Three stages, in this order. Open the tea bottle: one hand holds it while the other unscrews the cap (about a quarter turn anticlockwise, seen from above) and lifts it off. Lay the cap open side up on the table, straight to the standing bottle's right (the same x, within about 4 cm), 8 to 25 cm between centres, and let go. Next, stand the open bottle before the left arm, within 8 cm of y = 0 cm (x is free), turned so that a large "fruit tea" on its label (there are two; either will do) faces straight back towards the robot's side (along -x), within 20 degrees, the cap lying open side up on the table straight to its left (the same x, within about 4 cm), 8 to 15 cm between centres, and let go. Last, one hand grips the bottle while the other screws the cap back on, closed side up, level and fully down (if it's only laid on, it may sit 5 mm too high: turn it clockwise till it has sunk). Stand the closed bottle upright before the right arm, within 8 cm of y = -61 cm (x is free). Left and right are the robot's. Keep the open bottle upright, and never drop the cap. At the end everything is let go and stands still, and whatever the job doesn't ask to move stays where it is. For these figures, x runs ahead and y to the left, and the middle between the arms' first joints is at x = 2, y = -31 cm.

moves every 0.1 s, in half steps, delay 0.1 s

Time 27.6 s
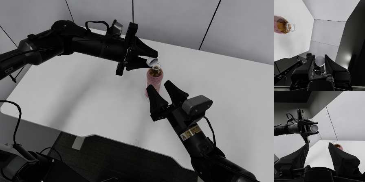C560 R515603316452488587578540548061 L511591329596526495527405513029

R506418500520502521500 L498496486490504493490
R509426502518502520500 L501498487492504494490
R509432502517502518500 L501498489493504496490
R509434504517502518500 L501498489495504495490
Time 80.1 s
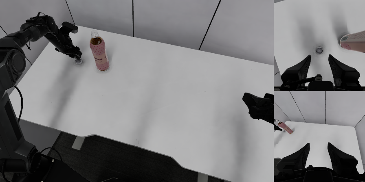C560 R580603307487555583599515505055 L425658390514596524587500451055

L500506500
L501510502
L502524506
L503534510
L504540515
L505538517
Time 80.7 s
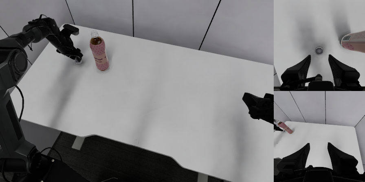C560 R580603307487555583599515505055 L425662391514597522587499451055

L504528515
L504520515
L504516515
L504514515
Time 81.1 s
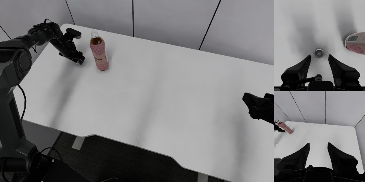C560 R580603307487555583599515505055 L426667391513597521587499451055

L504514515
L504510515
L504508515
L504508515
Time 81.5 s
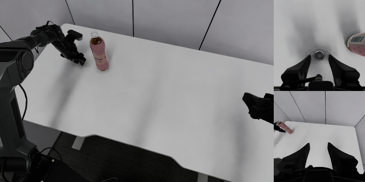C560 R580603307487555583599515505055 L426670392513597521587499451055

L504506513
L503502512
L501498510
L501496510
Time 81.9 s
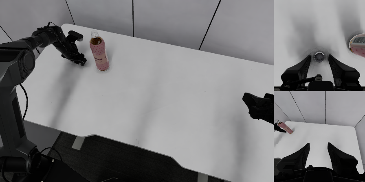C560 R580603307487555583599515505055 L426672393513597521587499451055

L503496510
L501496510
L503496510
L503496510
L503496510
L503496510
L503496510
L502496508
L502498506
L501498504
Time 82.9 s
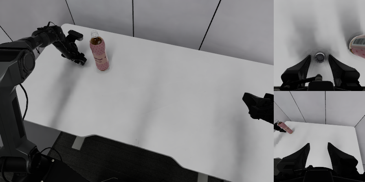C560 R580603307487555583599515505055 L426671394513597523587500451055

hold
hold
hold
hold
L500502500500500500460
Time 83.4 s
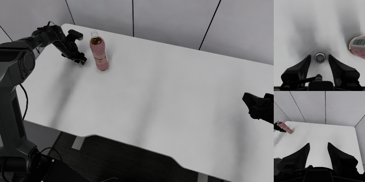C560 R580603307487555583599515505055 L427671394513596523587500451055

L500500500500500500460
L500500500500500500460
L500500500500500500472
L500500500500500500472
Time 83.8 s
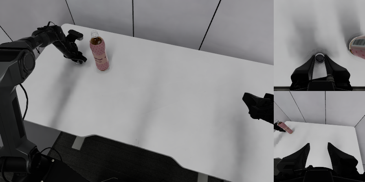C560 R580603307487555583599515505055 L427671394513596523587500451029

L500500500500500500472
R492498502497500505500 L499484498
R485496504496500507500 L499468498
R471496508492498515500 L506444484504494499490
R458496507489496520500 L512422470508490498490
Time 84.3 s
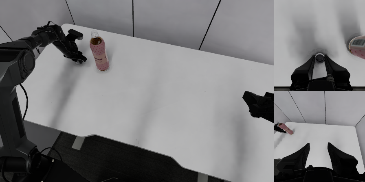C560 R579602308486555583598518504055 L427670394514596523587499451029

R462498506490496517500 L514428467508490498490
R462498504490496517500 L518444453512486497490
R460498505488496518500 L520456438513482496490
R456498506489496520500 L524456429517480493490
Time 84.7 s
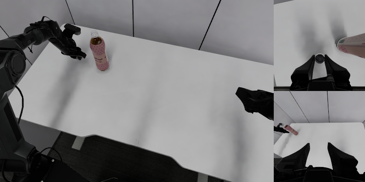C560 R574601309480556580596528504055 L430658388514594530590500457029

R468500503492496515500 L516466452513486496490
R468500503492496515500 L513468451515486496490
R464498506490496515500 L514468440519484493490
R457496508489496520500 L518466424522480490490
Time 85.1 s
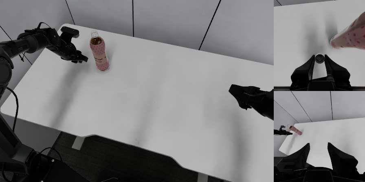C560 R569600311474558577593537504055 L434653379514591538594500465029

R468498503492496515500 L512474447517486493490
R466500503490496515500 L512472447520486490490
R458496506489496520500 L512470440524486489490
R456494506489496520500 L514470438523486487490
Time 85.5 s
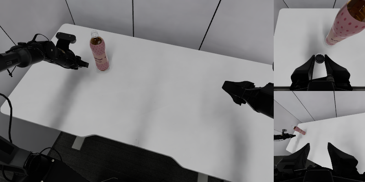C560 R564599312468558575589546503055 L437648369516586549596498474029

R450494508488496524500 L527462457529492486490
R443490510487494528500 L540452472537496483490
R438490509486494531500 L554444493541502482490
R438490509486494531500 L562442506538506481490
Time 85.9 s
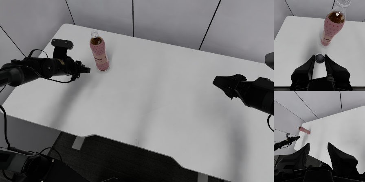C560 R557598314459558570582558500055 L442642362520574564597493477029

R452492505490496524500 L551452511531508485490
R452492505490496524500 L554452506529510484490
R450490506490496524500 L558450500528512482490
R454490505489496522500 L555454497524510483490
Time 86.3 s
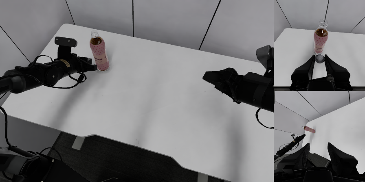C560 R549597316450556567573568497055 L452634364529560575595489472029

R452490505489494522500 L557450490524512481490
R450490506488494524500 L560446485526514480490
R454492505489494522500 L554452485524514481490
R452490505490496524500 L557450480523516479490
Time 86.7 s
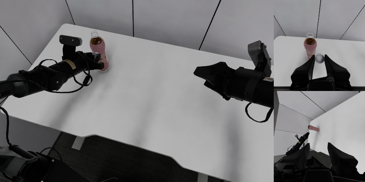C560 R543596318443553563564577494056 L461626363540546580592483464029

R450490506490496524500 L559446475523518477490
R454490505489496522500 L555450472519516478490
R454488507490496524500 L555448468518518476490
R452488507490496524500 L556446462518520474490
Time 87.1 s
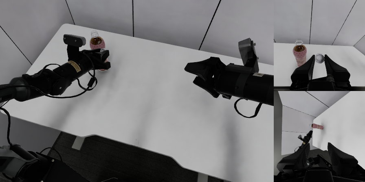C560 R536595319436549560554583490056 L471619360551531580586477454029

R454488507492494523500 L550452463516518477490
R452488505490494524500 L550450457514520477490
R450488506490496524500 L553448450514522475490
R454488505491496521500 L545454452512522478490
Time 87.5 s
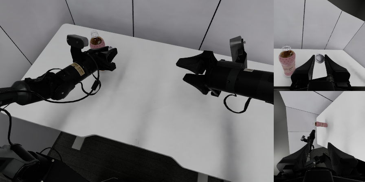C560 R529593321429543556543589486056 L480611355562517576577470444029

R454488507492496523500 L545452446512524476490
R453486509490496524500 L546450441511524474490
R457488508491498521500 L541456445510522476490
R457486508492498523500 L537454440510524476490
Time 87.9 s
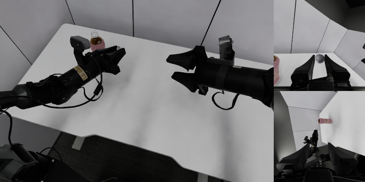C560 R522592323423537553532593481056 L487603348572503569565464433029

R455486509492498523500 L534454436510526476490
R457488508491498521500 L531458439509524479490
R462488506493498519500 L526464443507522479490
R466488505494498516500 L519470449506520484490
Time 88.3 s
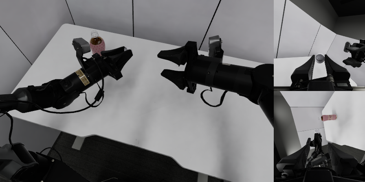C560 R516591324419531550521595477056 L493597340580490560552460424029

R470490504494498514500 L516476454504518486490
R474492503495498512500 L513480459503516489490
R480492502497498511500 L511484464504514491490
R484492500498498509500 L506488469502510493490
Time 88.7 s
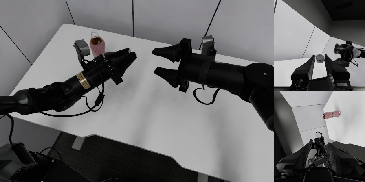C560 R512590326417526549514595473056 L496593335583483553542458420029

R484494500500498506500 L505490472502510493490
R483494499499498504500 L503492474502508493490
R483494499499498504500 L503490474502510493490
R483494499500498506500 L505492474501510496490
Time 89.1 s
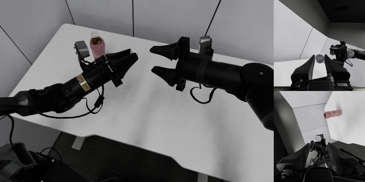C560 R511590327416524550511595472056 L497591332584479550538457418029

R487494497 L502494479501508498490
R489496497 L501498481501506498490
R493498496 L500498485
R493500496 L498498486
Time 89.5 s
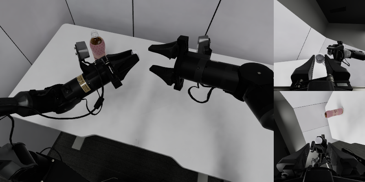C560 R510589327416522550508595471056 L498590330585477547535457417029

R493500496 L497502490
R493500496 L497502490
R493500496 L497502490
R493500496 L497502490
R495500497 L497502490
L497504490
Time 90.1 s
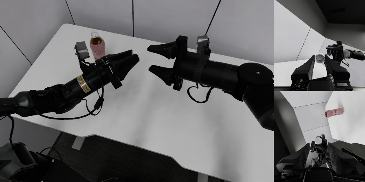C560 R509589327416522549508596472056 L498589330585476547534457416029

L497502490
L497502490
L497502490
L497502490
L497502490
L498502492
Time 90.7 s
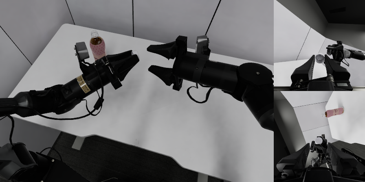C560 R509589327416522549508596472056 L498590330585477547534457417029

L500500492
L498500492
L498500492
L498500494
L498500494
L498500494
L498500494
L498500494
L498500494
L498500494
L499500496
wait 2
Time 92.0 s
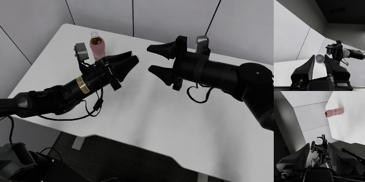C560 R509589327416522549508596472056 L498590329585476546534457416029

hold
R494502502
R489502505
R478506512
R471506516
R476502517
R480498516
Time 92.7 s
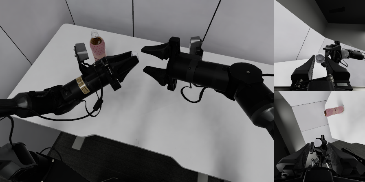C560 R505591328415523548509595471056 L498590329585476546534457416029

R483496515
R485496513
R485496513
R489496511
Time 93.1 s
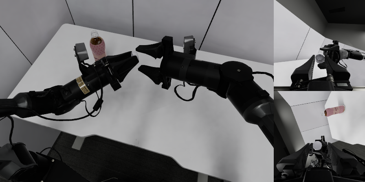C560 R501592329415523548509595471056 L498590329585476546534457416029

R489494511
R487494512
R490494509
R495494505
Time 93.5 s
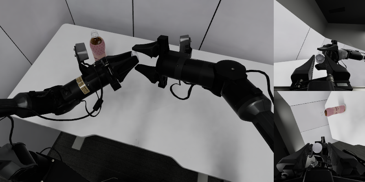C560 R499593331415523548509595471056 L498590329585476546534457416029

R499492504
R501492504
R501492504
R501492504
R501492504
R501492504
R501492504
R501492502
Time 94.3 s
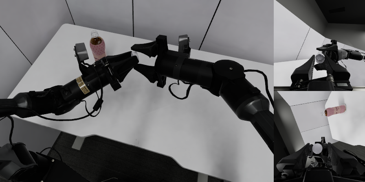C560 R499592331415523548509595471056 L498590329585476546534457416029

R501496502
hold
hold
hold
R500498500500500500460
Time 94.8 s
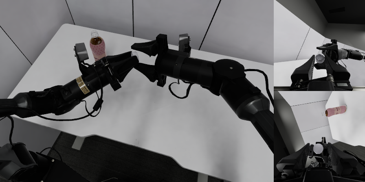C560 R499592331416522549509595472056 L498590329585476546534457416029

R500498500500500500460
R500498500500500500460
R502500499498500501473
R500500500498500501473
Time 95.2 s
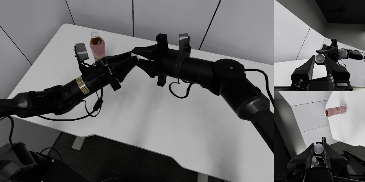C560 R499592331416522549509596472029 L498590329586476546534457416029

R500500500498500501473
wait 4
L500500500500500500528
L500500500500500500528
L500500500500500500522
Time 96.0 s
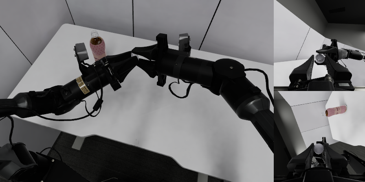C560 R499592332416522549508595471029 L498590329585476546533457416043

hold
hold
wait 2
L490502494
L481504491
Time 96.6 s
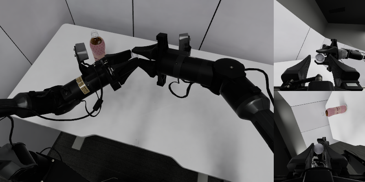C560 R499591332416522549508595471029 L498590329585476546533457416055

R511504495505498495490 L462512484499498502500
R521506494507498490490 L447518482
R546512485513494480490 L441530496500494506507
R566516477519494470490 L444540509499492511507
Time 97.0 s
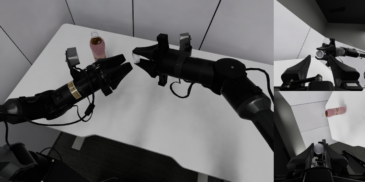C560 R500592332416524549512596473029 L491592326585477547534457416057

R579514472523492464490 L452550528499488517507
R585514468526492459490 L457554541497486519505
R559508475519494472490 L472538533498490515500
R559510475519494472490 L473546537496488516505
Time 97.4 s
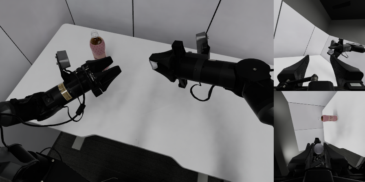C560 R513595329419533549530594485029 L483598330584484552543461419065

R567512473520492467490 L471558545495486520500
R556510476516494475490 L475552538494488516500
R559510475517494472490 L474554541497488518500
R568514475520494467490 L470562548496486522500
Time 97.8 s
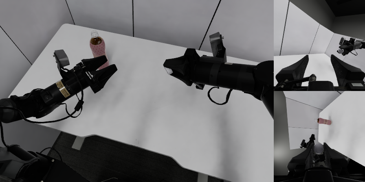C560 R522597326423541550545589496029 L479604335582490557550463422069

R554510479518494474490 L475552538497490518500
R560512477519494472490 L472552541497488519508
R567512473520494467490 L467558547498486521508
R556510478516496475490 L473546539499488517500
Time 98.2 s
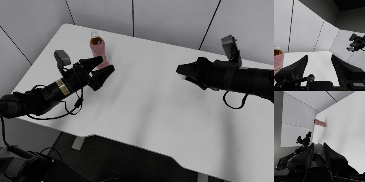C560 R532599323428547552558581506029 L475611341578499562558467426075

R560510477517494472490 L473550543497488519505
R568514475520494467490 L468554548498486521505
R554510479515494473490 L474544542497488518500
R558510476517494472490 L471546545499486517505
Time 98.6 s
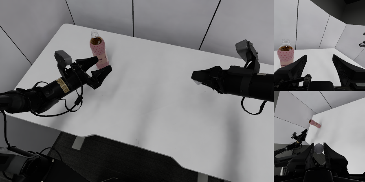C560 R543601320435553555570570516029 L470619347574507567566472430081

R566512475520494467490 L466552551497484519505
R552510479518496474490 L471542545499486517500
R558512478517494472490 L466544549499484517505
R568514475520494467490 L461550554499484519500
